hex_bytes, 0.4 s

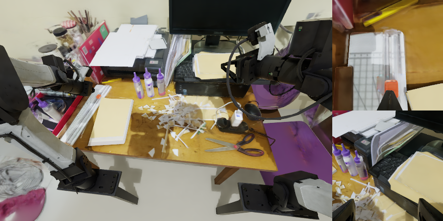R 189 279 387, -53 36 77, 83 1 56, 63. L -385 490 508, 15 79 60, 97 0 -25, 0. Camera 562, -4 80 60, 100 5 0

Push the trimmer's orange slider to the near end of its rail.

80080080080080080058E7417FD91F8177F07F6FF4
